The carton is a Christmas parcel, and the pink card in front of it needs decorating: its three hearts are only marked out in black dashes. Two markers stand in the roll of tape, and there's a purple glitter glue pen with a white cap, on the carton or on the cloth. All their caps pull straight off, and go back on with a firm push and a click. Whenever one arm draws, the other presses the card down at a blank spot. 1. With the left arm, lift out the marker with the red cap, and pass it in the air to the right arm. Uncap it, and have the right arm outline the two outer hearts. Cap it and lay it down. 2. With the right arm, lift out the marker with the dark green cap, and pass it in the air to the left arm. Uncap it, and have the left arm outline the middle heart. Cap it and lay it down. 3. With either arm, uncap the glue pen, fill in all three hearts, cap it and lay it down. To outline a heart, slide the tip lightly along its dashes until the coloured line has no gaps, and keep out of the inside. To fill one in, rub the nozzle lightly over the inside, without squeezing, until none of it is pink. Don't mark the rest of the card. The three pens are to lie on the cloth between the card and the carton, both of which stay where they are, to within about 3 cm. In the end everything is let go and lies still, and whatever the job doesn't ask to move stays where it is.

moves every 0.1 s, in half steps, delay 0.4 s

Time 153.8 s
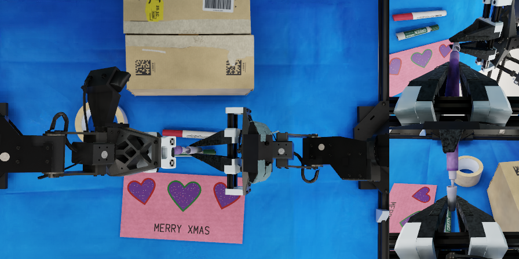C588 R502676246406533501501499600010 L493663245563578500578437500011

L510512498
L508510496
L511512496
L511510496
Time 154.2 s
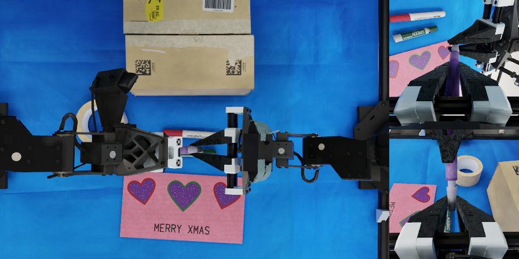C588 R502676246406533501501499600010 L496666245563578500578437500011

L508506496
R497496500 L504504495
R496494499 L503502497
R496494499 L503502497
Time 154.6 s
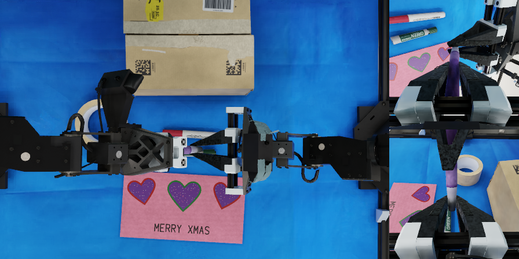C588 R502677246406534501501499600010 L497667245563578500578437500011

R496494499 L503502497
R496494499 L503502497
R496494499 L503502497
R496494499 L503502497
R496494499 L503502497
R497494500 L503502497
R497494500 L503502497
R497494500 L503502497
R497494500 L503502497
R497494500 L503502497500500500531
R497494500 L503502497500500500531
L501500496498500499521
L500500494
